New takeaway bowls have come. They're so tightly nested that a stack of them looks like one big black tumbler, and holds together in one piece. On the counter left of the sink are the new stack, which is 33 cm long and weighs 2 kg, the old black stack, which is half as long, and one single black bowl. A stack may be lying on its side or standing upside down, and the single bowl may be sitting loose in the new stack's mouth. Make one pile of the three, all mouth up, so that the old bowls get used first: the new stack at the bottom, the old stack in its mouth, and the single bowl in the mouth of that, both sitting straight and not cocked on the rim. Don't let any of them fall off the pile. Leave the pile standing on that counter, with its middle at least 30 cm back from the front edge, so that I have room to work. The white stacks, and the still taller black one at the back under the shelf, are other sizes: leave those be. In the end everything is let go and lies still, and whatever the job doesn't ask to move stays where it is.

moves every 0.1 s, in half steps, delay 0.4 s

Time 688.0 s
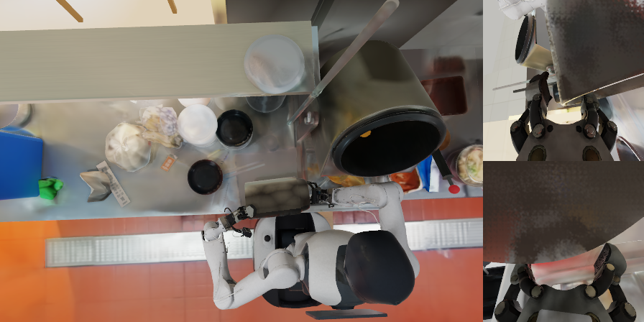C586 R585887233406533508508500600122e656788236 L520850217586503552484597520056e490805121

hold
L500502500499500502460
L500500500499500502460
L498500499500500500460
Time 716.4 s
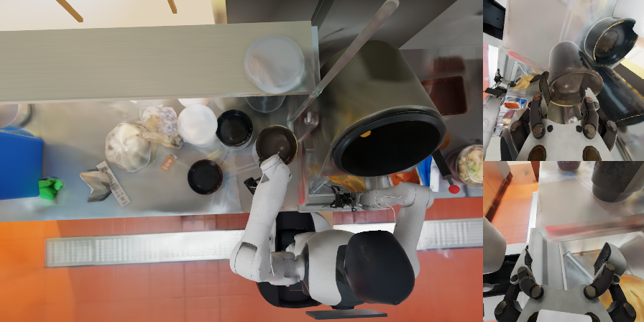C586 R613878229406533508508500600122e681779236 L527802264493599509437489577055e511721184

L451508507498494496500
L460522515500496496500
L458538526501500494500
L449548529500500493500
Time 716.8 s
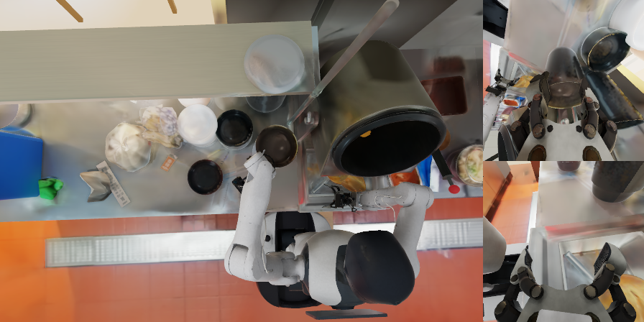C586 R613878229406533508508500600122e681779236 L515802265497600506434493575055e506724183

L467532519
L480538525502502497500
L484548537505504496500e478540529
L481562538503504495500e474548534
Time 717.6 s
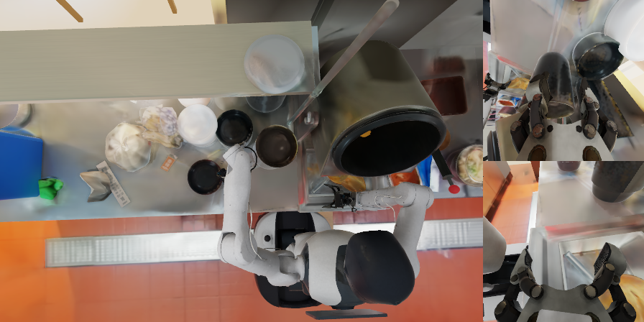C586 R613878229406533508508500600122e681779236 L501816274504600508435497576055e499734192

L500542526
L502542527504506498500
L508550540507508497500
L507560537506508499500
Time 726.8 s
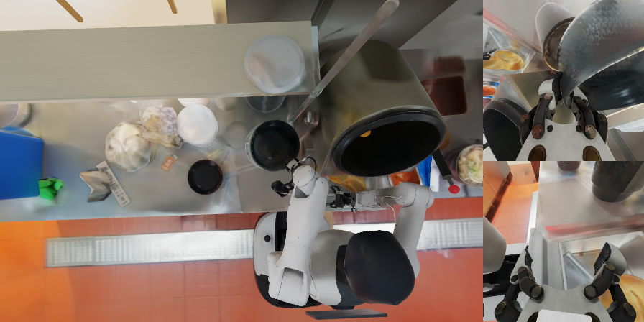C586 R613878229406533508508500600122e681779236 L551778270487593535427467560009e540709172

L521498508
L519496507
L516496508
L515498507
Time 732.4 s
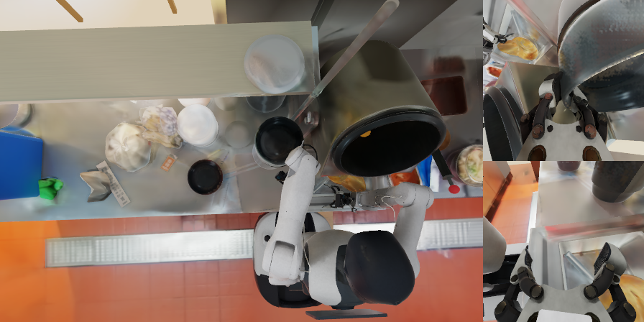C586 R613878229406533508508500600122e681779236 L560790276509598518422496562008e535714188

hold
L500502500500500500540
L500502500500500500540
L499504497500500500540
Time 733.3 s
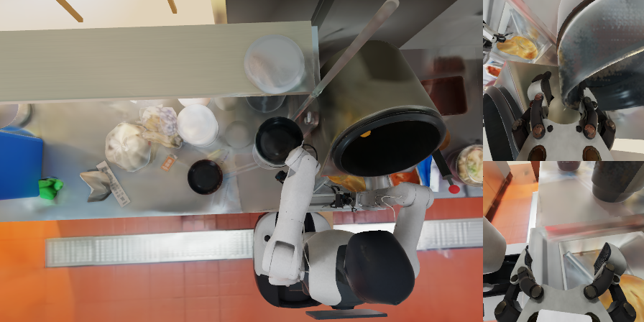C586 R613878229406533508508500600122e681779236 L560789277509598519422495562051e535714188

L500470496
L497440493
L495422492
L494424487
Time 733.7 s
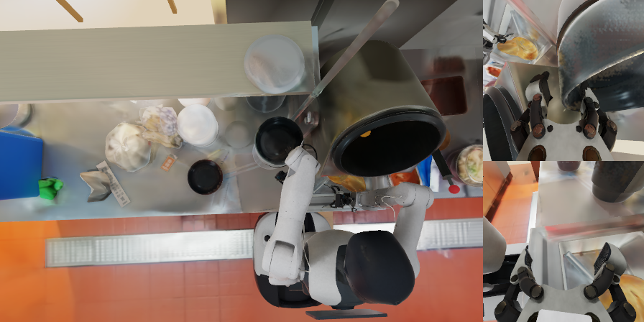C586 R613878229406533508508500600122e681779236 L560790276509598519421496562055e535714188

L483446466502498497500
L472466450
L463480437499496497500
L475488461e497490456
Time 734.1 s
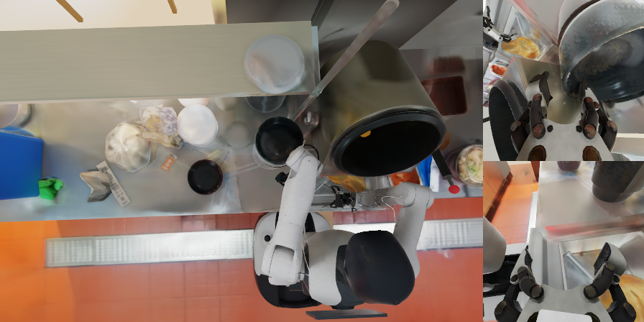C586 R613878229406533508508500600122e681779236 L559779274509598517421496562055e534713185

L473492460500496500500e498492454
L464496447
L458494439500494500500
L472496462
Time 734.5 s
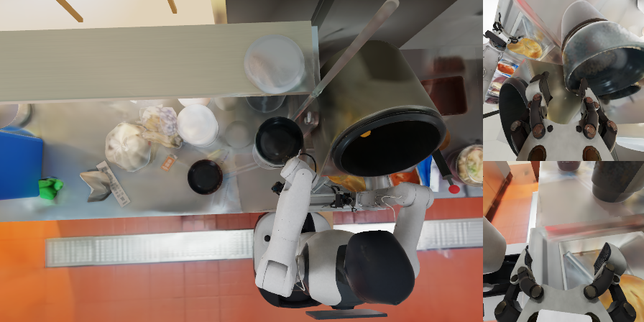C586 R613878229406533508508500600122e681779236 L554773265511598518421497561055e530711176

L469502462500496500500
L458508450497496501500
L451508442497494501500e492502441
L471504463e508500460
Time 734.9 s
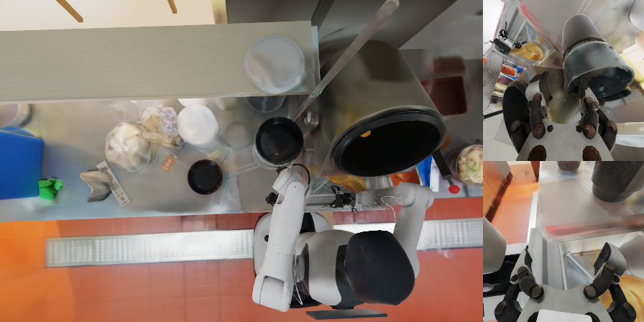C586 R613878229406533508508500600122e681779236 L548772256510598518419498558055e527710166

L468510468501496503500
L457520459501496503500
L448526451498494503500
L470516469e505502470
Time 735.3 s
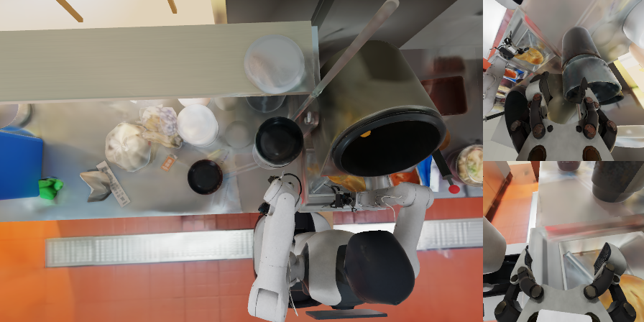C586 R613878229406533508508500600122e681779236 L540773246510598517417498556055e524711157

L468522476499496502500e510502476
L456534473500494504500
L447542465497492505500
L468526476
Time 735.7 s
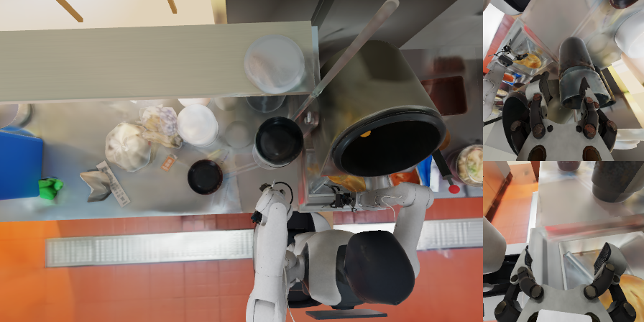C586 R613878229406533508508500600122e681779236 L533777239507598517416497554055e523712149

L468530483498496503500
L458544484499496506500
L452554479499494506500
L472534485
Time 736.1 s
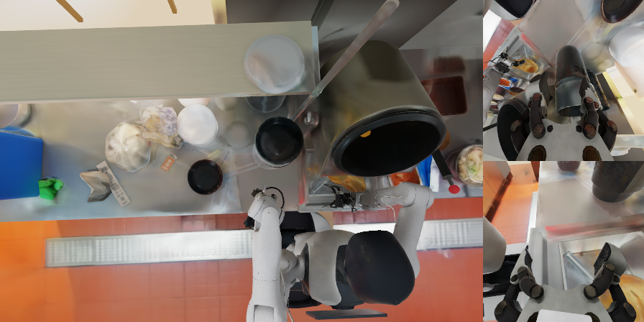C586 R613878229406533508508500600122e681779236 L525783234504599516414495551055e523713144

L473536490498496503500
L462548493499496506500e494500510
L457562490496496507500
L473540490497496505500
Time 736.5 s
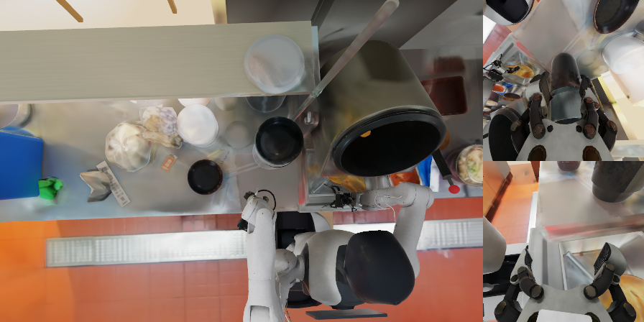C586 R613878229406533508508500600122e681779236 L517791231499599516413492548055e521714143

L475542494498496503500
L464552501499496506500
L460566496496496507500
L477542495497496505500
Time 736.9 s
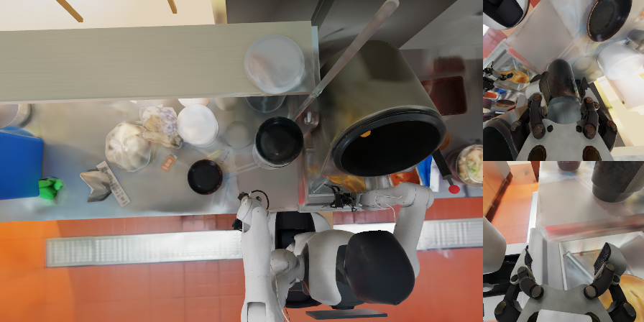C586 R613878229406533508508500600122e681779236 L510800230495599515412488546055e520714144

L479544499498496503500
L470554507499496506500
L464568501496496507500
L479544499
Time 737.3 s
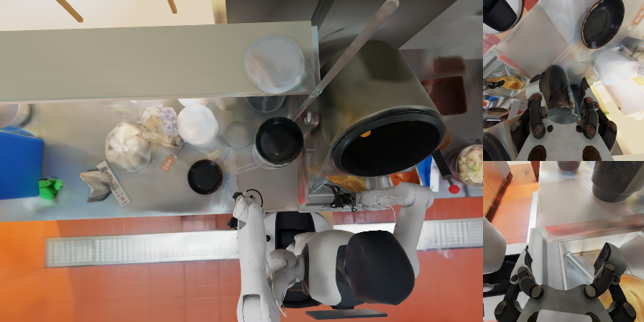C586 R613878229406533508508500600122e681779236 L503809230490598515412484544055e517715148

L480544502495498504500
L469556509497496508500
L466568509497496508500
L480544502
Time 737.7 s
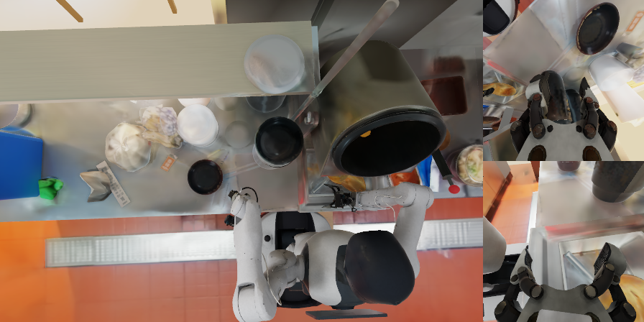C586 R613878229406533508508500600122e681779236 L497819231485598514411481542055e514715155

L479542503498498503500
L470554514500496507500
L468568513497496508500
L481544507e499510551
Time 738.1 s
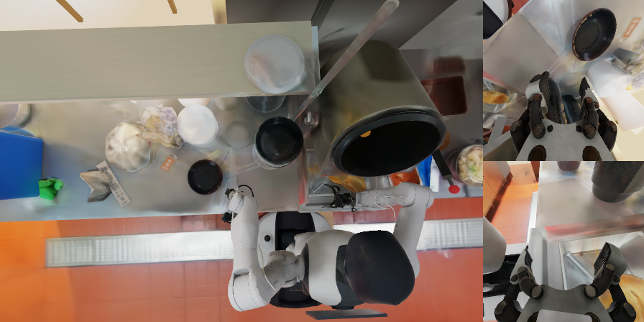C586 R613878229406533508508500600122e681779236 L492829233481597513411477540055e510717164

L480542509497498505500e504510554
L470552514499496509500
L470566514497496508500
L483544508
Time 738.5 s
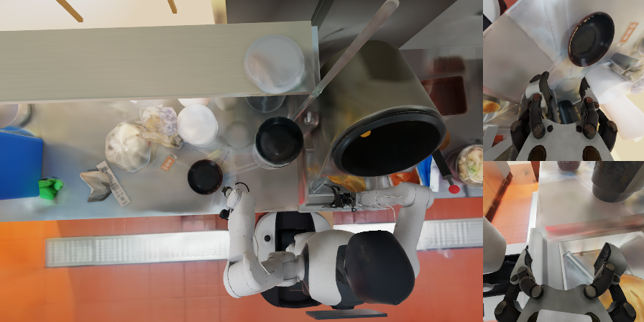C586 R613878229406533508508500600122e681779236 L487840235476596512412473538055e506721173

L484544511499500506500e507522554
L476554520499498509500e509530569
L472562515496498510500
L481542512
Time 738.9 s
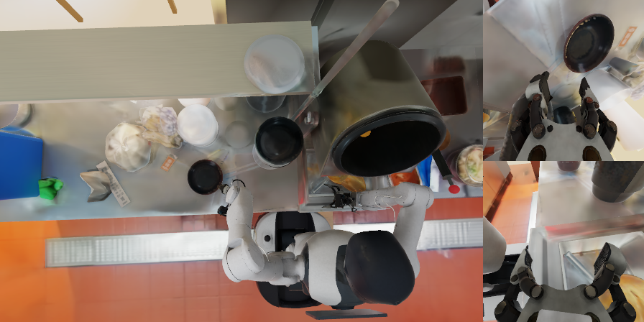C586 R613878229406533508508500600122e681779236 L482850238471595511412469536055e505725184

L488536509498498503500
L485532512e509524539
L486532510500498504500e512524538
L484524507499500506500
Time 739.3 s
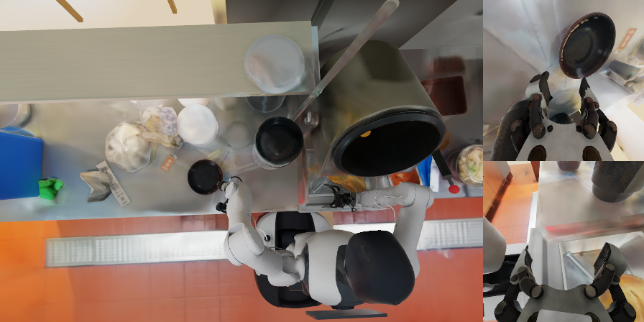C586 R613878229406533508508500600122e681779236 L478859241466594510413465535055e505731195

L491522506
L493516507501498503500
L494514506
L495514504
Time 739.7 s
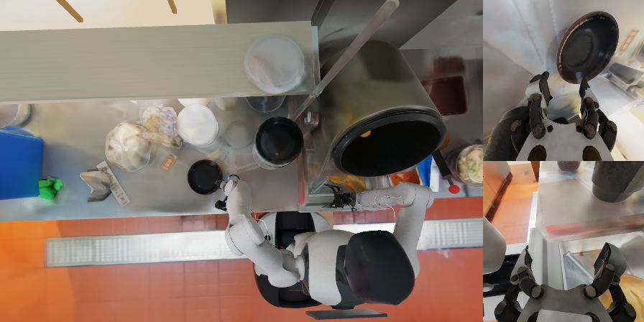C586 R613878229406533508508500600122e681779236 L475866243464593509414463534055e506736201

L494514506e508510517
L494512506501500503500e512510519
L493508503
L496504502
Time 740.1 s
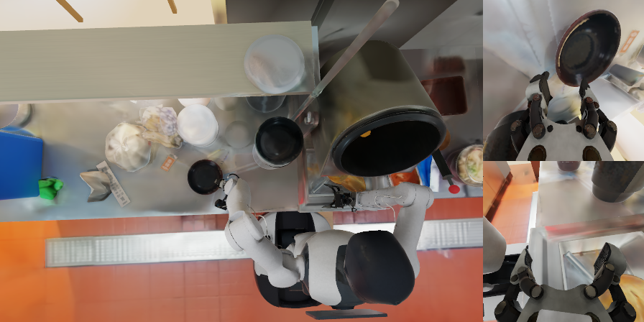C586 R613878229406533508508500600122e681779236 L474869244463592509414462534055e506739204

hold
hold
hold
hold
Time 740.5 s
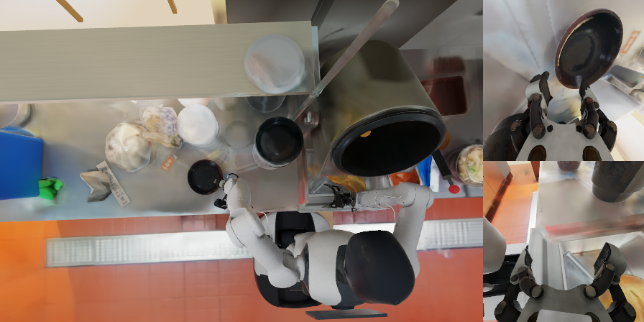C586 R613878229406533508508500600122e681779236 L473871244462592509414461534055e507741207

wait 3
L493524500
L487544499
L489538495
L492532497
L492530502
L492532497
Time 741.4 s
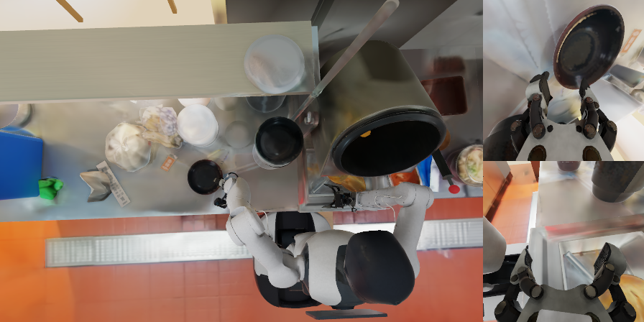C586 R613878229406533508508500600122e681779236 L472874245461592510415460534055e506742208

L494520499
L496516500
L497516501
L498516499
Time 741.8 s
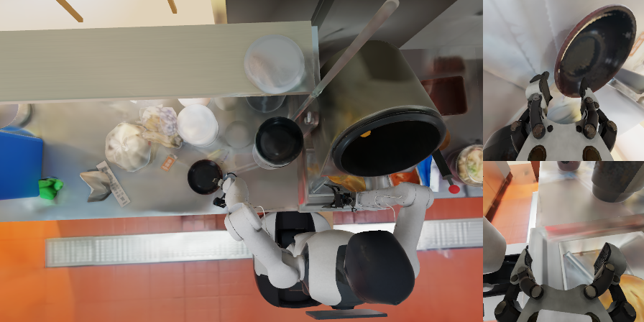C586 R613878229406533508508500600122e681779236 L470880245461592509415461534055e505748211

L497516501
L496516500
L496514500
L497510498e505508508
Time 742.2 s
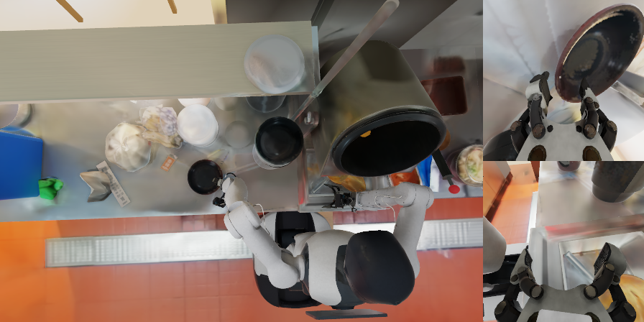C586 R613878229406533508508500600122e681779236 L469884245461592509415461534055e504751212

L498504499e506504506
L497502498
hold
hold
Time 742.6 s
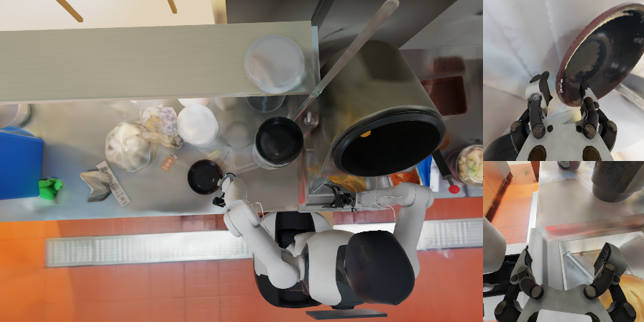C586 R613878229406533508508500600122e681779236 L469886245462592509414461534055e504754213

hold
hold
L498500499500500500460
L500500500500500500460
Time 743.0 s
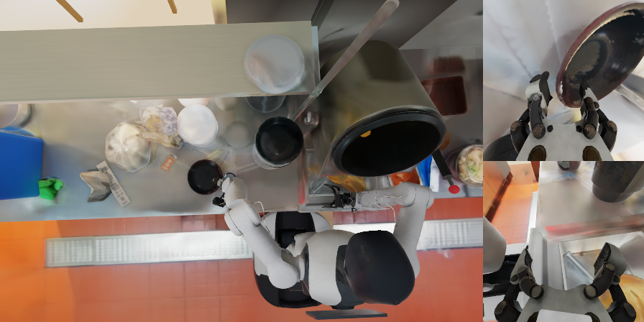C586 R613878229406533508508500600122e681779236 L469887245461592509414461534055e504754214

L500500500500500500460
L500500500500500500477
L500500500500500500491
hold
hold
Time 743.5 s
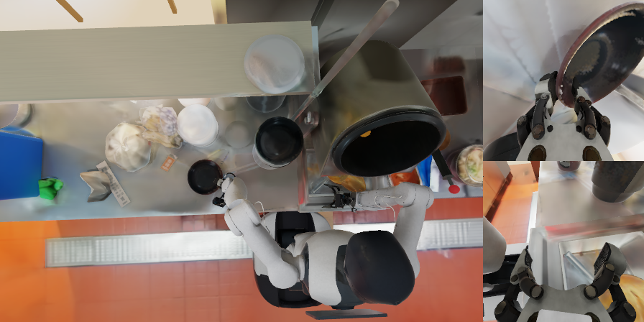C586 R613878229406533508508500600122e681779236 L469887245462592509414461534017e504754214

hold
L502460501
L503422502
L506390513502504501497
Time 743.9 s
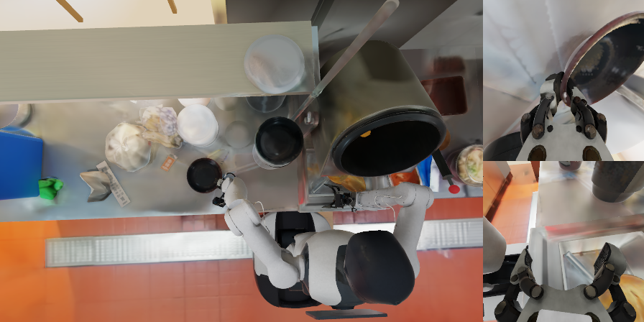C586 R613878229406533508508500600122e681779236 L469887245462592509414461534004e504753213

L509380515502508501497
L508376517502508501497
L507376516502506501497
L508376517502506501497e548424445
L508376517503508502497e551432444
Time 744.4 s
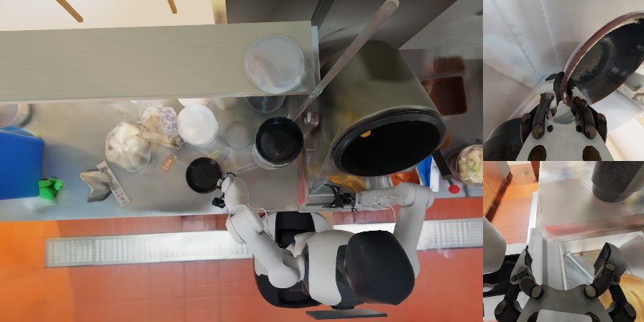C586 R613878229406533508508500600122e681779236 L470871246462592509415462536004e507742208

L511376516503508502497
L516378517502508501497
L519378519503508502497
L518376520503508502497
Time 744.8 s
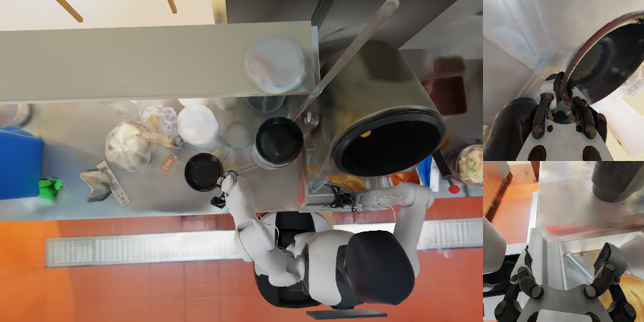C586 R613878229406533508508500600122e681779236 L473847248463592511417462540004e515726197

L521376520503510502497
L525378525505510503497
L530380523503510502497
L535380524504512500497
